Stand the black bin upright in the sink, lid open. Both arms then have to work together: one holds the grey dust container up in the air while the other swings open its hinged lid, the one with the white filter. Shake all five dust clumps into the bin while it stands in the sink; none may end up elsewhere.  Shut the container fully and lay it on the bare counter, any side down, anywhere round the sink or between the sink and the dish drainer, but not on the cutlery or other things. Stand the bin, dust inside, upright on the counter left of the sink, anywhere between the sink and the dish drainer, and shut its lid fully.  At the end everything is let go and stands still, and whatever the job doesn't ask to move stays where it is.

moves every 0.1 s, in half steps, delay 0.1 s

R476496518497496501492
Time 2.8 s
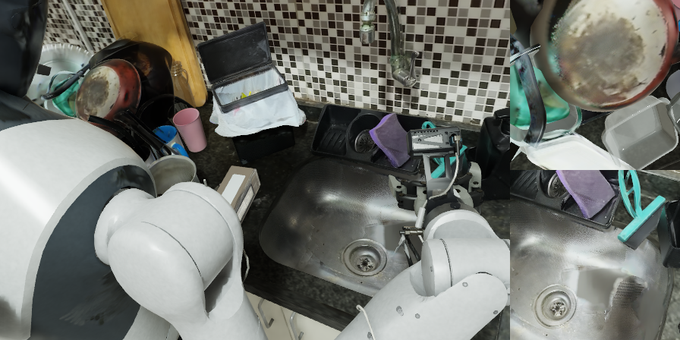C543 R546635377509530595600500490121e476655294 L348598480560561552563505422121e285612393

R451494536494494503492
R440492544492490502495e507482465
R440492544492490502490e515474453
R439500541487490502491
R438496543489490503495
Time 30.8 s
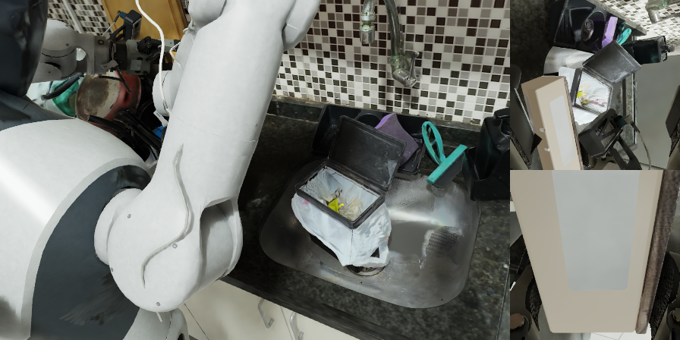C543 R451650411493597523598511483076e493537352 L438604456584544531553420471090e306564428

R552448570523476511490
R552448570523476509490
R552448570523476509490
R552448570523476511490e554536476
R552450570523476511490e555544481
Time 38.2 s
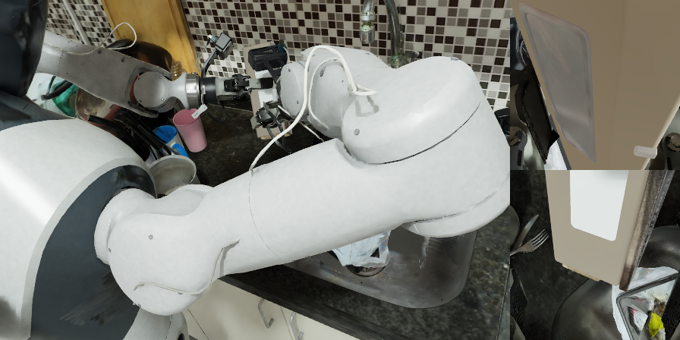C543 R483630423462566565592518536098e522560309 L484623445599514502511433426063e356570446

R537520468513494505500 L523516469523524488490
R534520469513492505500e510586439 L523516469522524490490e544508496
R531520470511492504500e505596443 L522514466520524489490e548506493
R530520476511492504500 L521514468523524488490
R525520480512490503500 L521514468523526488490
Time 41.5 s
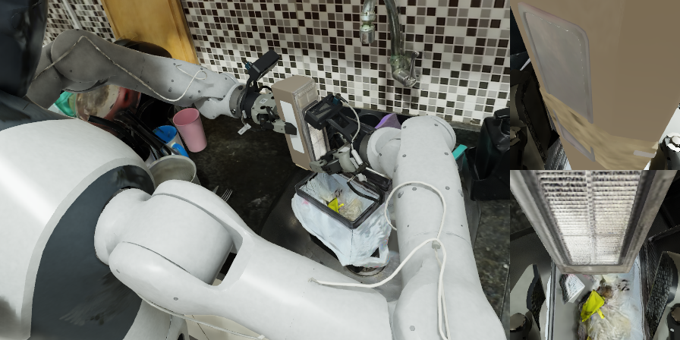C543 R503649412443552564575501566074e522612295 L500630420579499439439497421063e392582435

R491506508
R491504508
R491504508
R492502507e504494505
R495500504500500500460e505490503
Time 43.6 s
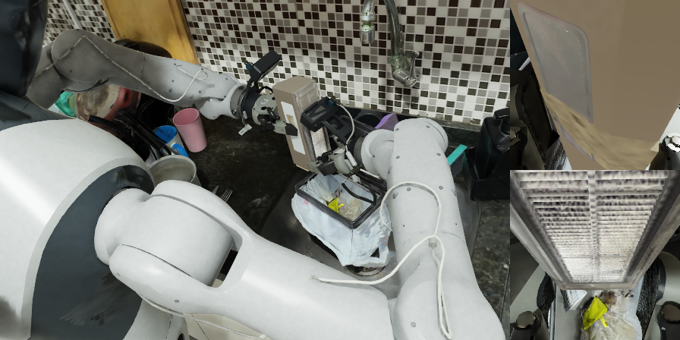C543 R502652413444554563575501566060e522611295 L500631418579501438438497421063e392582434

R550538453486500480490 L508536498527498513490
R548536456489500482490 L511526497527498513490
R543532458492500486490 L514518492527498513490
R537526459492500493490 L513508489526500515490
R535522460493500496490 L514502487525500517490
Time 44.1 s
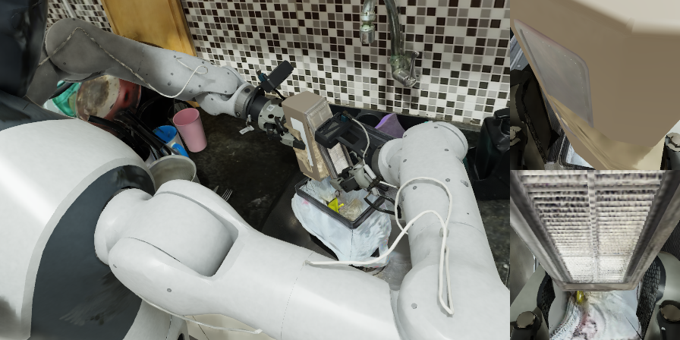C543 R512658404452565559575495566060e523599292 L503638416578524442439506421063e395574431

R530516464497500498490 L515492486525500517490
R527514465499500502490 L514488485524500519490
R526512467e501442510 L515484483524500519490e501456482
R525512468499500502490e501448510 L515482483523500516490e497462485
R528510468 L517478482521500515490
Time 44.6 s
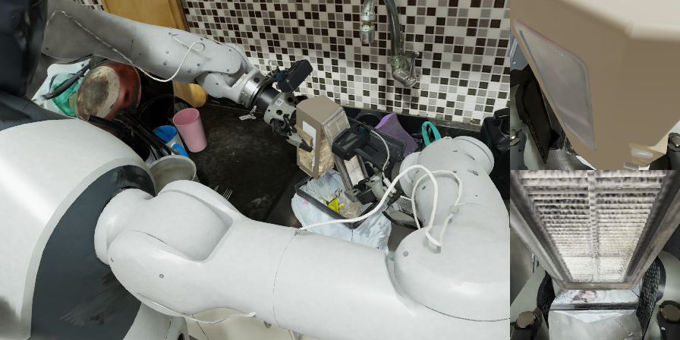C543 R518659397451563560575495566060e524585292 L506637412572548450438511422063e398563425

R532512465497502501490 L518480481523500516490
R533510464 L518478481523500516490
R535508463496502495490e497456512 L520476482525500517490e509478477
R538508462492502493490e496450519 L520474482525500517490e507488483
R536506461492500493490 L521474480521500515490
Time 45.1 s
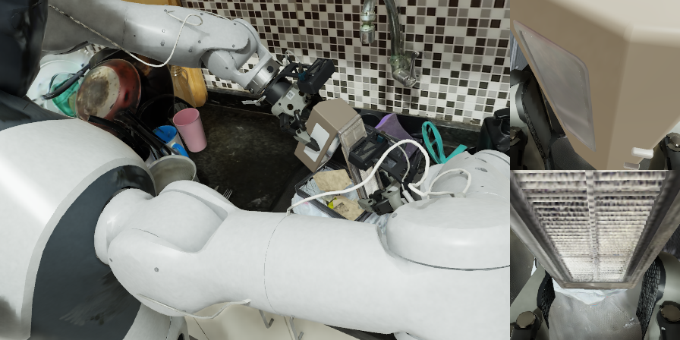C543 R524659390450562561575495566060e523576294 L509633408562569463437516424063e400555417

R537508459492500493490 L519476479521500515490
R539508460491502492490e495460520 L519476479523500516490
R518506489492502493490e497460529 L503480502514500508490e499504506
R496510511494502494490 L484490523e476506542
R507510492 L499496502
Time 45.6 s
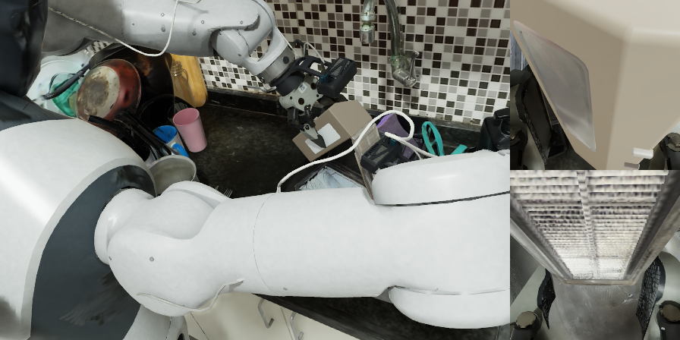C543 R528659386452565559575496566060e522568298 L511629406552582476435520427063e403553412

R532510465 L528496472
R518510485496502495490e499478525 L511496493
R492508518e501474538 L483496525e473506538
R502510501 L493496512e484514532
R523510472 L518496481
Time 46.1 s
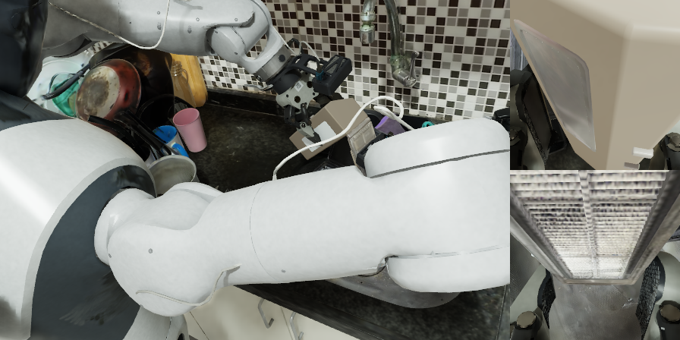C543 R527659386452565559575496566060e522564302 L510629407552581475435520427063e401555416

R533510466 L528496472
R510496494e496476523 L504484500
R489486519e492464534 L483472525e473496531
R492490514 L486476524e475498527
R504502498 L499490506
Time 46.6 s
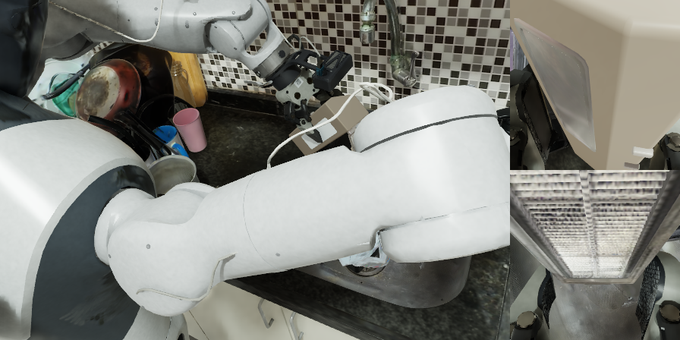C543 R527656386452565559576496565060e521560305 L510627407553581475435520427063e400557419

R509510492
R508510493
R508510493
R508506493 L502496501
R507504495
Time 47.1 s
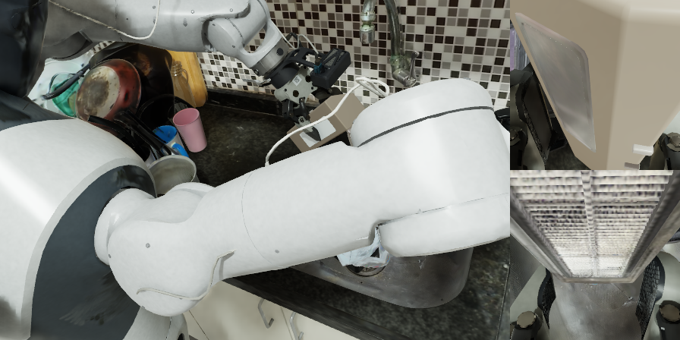C543 R527656386453566558575496566059e521559305 L510626407553581475435519427062e399557420

R505502499 L501498503
R504502500 L500498504
L500498504
hold
hold
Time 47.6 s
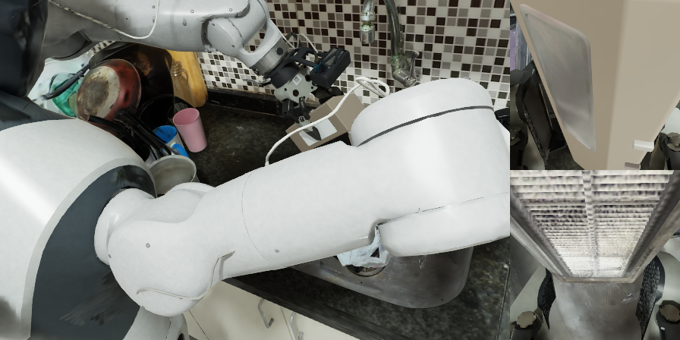C543 R528657386453567558575496566059e521559306 L510626407553581474435520426062e399557421

hold
R481486521504500505490 L490498513487500490490
R463474541507500508490 L480494526474500480490
R469478533505498507490 L482500519481500489490
R468484532507498508505 L482504515484500491490
R455480546511498513500e505500524 L482502515479502485490
R453480545513498514500e504500525 L480504514479500488490
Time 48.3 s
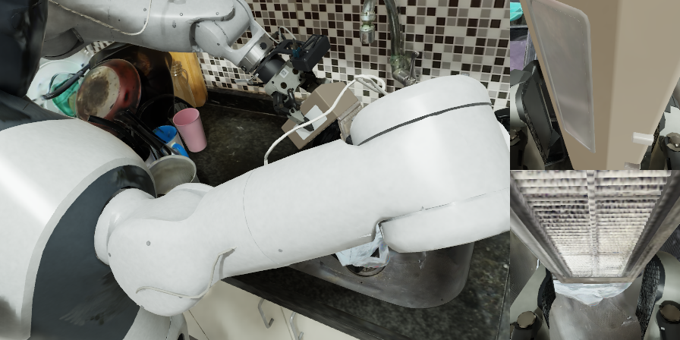C543 R521653394450561561576497565060e522559307 L507623413563568463437517424062e391560429

R454484543511498513506 L480506514481500489490
R448480550513498514500 L480504514478502487490
R446480549512498516500 L479504513478502487490
R446482549512498516500 L480504511479502488490
R445480551513498517500 L480504511478502487490
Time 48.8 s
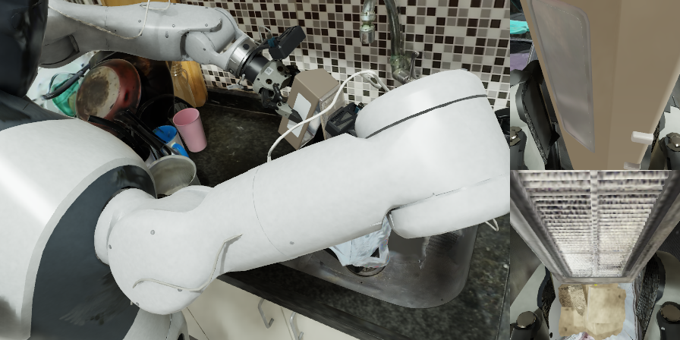C543 R511649406444549567576498565060e524562312 L503623418571551452439511421062e383566437

R447482548513498514500 L483504509479502488490
R465488528508498509500 L490504501488502493490
R470488524507498508500 L491504499490502494490
R469486526506498510500 L490502501488502493490
R470488524506498510500 L490502501489502496490
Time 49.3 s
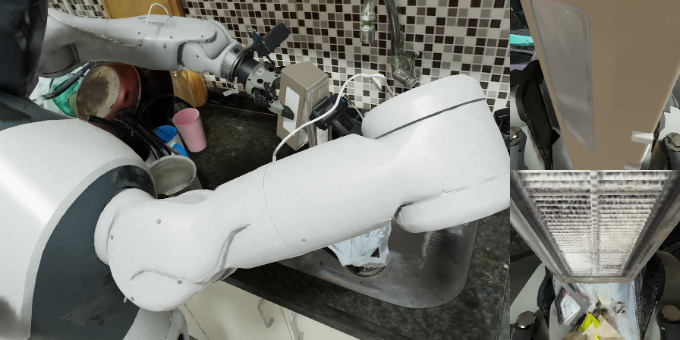C543 R502646415440538570576499566060e525566316 L499622422575537446440506420062e378573441

R475488520505498507500 L494502499491502495490e504500498
R478490517504498505500 L495502497493502496490e506494497
R482492515504498505500 L495504497496502500490
R484490512504498505500e503510502 L497502494496502500490
R485490510e503508499 L497502494497502498490
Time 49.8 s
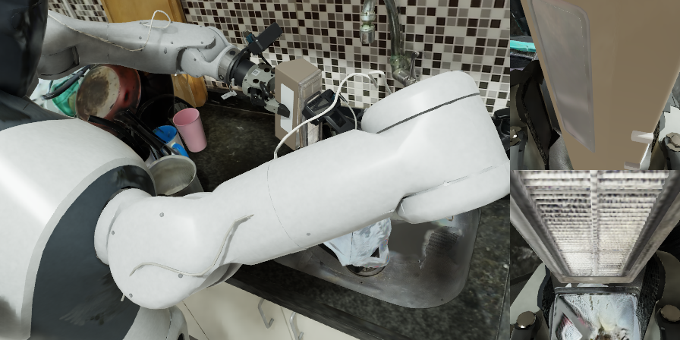C543 R498645419438534571575500566060e526567320 L498622424577531444440503420062e377574441

R486492508502500504500 L497504494495502497490
R486492508503500506500 L497504494494502499490e510492494
R486492508503500506500 L497502494e511488493
R489492507 L499502495500504500490
R493492505 L500502493
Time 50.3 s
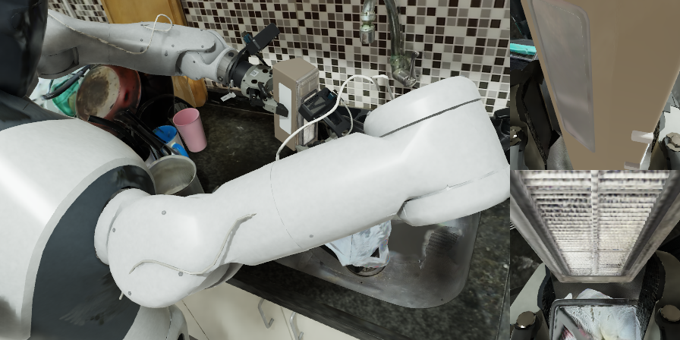C543 R496644421438531572576501566060e527569320 L497622425577528443440502420062e378573441

R493494500 L502504489
R493494500 L500504488
R493494500 L500504488
R493494500 L499504490
R495494501 L501504491
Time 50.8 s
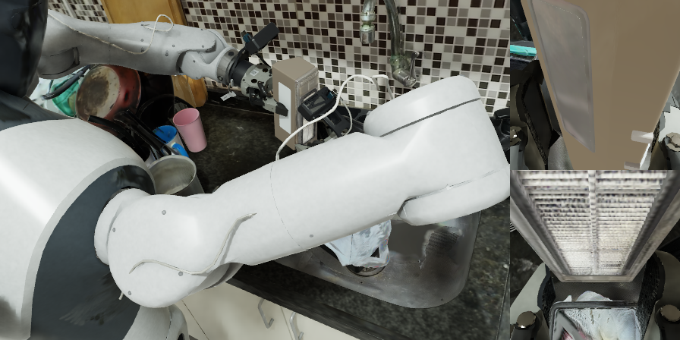C543 R496644422437531572576501566060e527569320 L497622425577527442440503420062e378573441

R496496500 L500504496
R497496501
R499496502
hold
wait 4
R499498502500500500518
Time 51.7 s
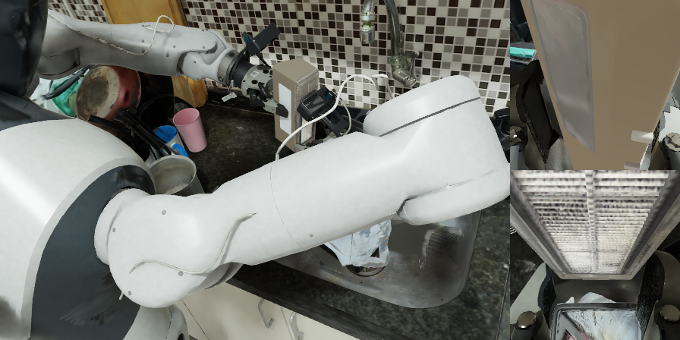C543 R495644421437531571575501566059e527569320 L497622424577527442439502421062e378574441

R500498500500500500518
R502506497498498499511
R502508497 L501494498
R504506500 L501494498
R503504499 L501494498
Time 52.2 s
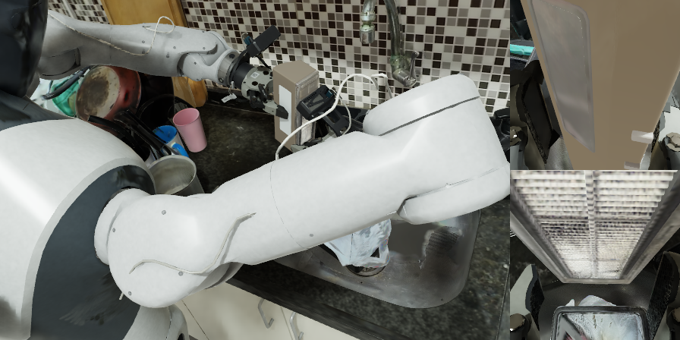C543 R495643422436530571575501566076e527569320 L497623424576528442439502421062e378573441

L500494500
R515496483 L472496512500494504490
R529488466500502500500 L445498523498488511490
R536488466497512501500 L446508522500480521490
R530496471491518504500 L462514506498476527490
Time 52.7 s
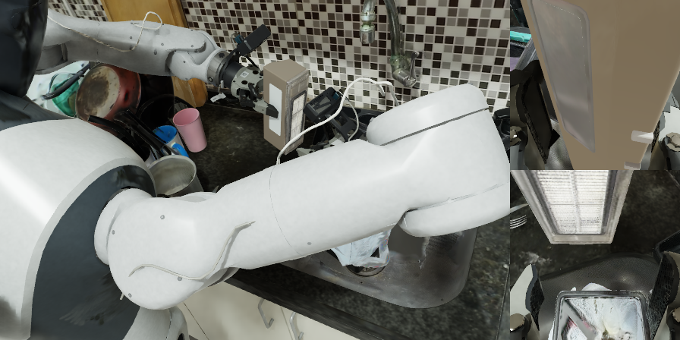C543 R499643417438531572576502565076e526568316 L491623426579532447445498417062e372569442

R523502476487522506500 L469514489497478529490
R520506477483526506500e487482458 L469516494498476527490
R516510477481530505494e484474468 L469516494500476528490
R514508480483532506494 L469518494499476530490
R513512478480530507494 L472516493497474529490
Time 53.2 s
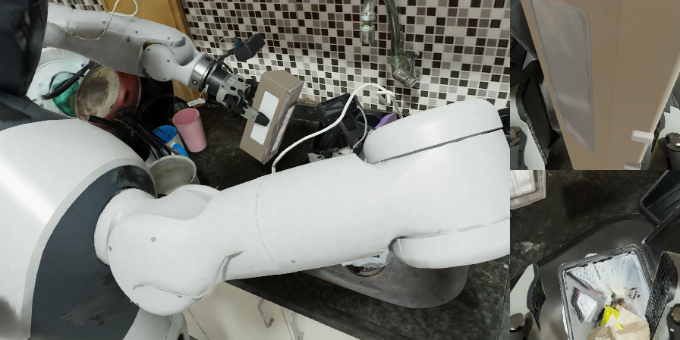C543 R505645411454540579589515543072e523563307 L483628426578551465468484407062e365557440

R516514477480530507500 L471516495497474529490
R516516477481530505495 L469516494500476528490
R513516478479530504500 L472516493500476528490
R513516478478530506495 L472518488499476530490
R515514479480528507500 L474514489497476529490
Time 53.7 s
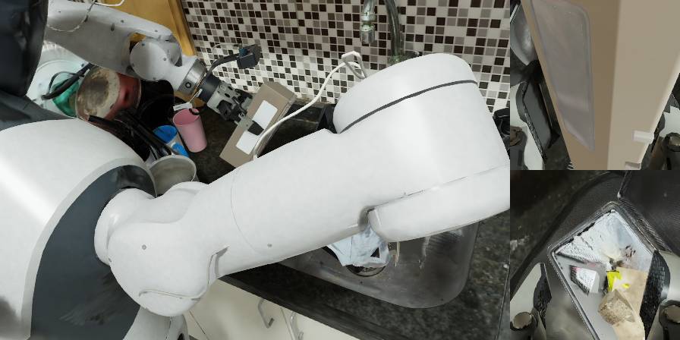C543 R510650406476553581596526512065e518554306 L476633425569571483498478403062e364548435

R516516477480528507500 L475514488498478527490e511484485
R515516479479530504500 L476516490500476528490
R513516478479530504495 L476518486497476529490
R512514479480530507495 L478518487498478527490
R514514480480530507494 L477518491498476527490
